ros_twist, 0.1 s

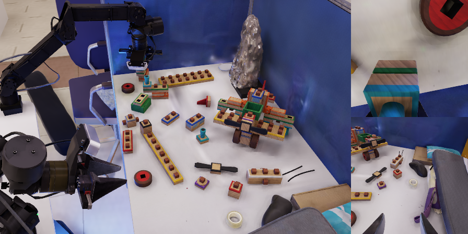R 231 -374 240, 94 -5 -33, -1 -99 11, 38. L 504 306 61, 6 11 -99, -87 49 0, 31. Camera 161 -819 740, 31 71 -63, 92 -40 0

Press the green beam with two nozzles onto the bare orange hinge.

right_twist: {linear: {x: 0.000, y: 0.000, z: 0.000}, angular: {x: 0.00, y: 0.00, z: 0.00}}
right_gripper: {position: 0.038}
left_twist: {linear: {x: 0.000, y: 0.000, z: 0.000}, angular: {x: 0.00, y: 0.00, z: 0.00}}
left_gripper: {position: 0.000}
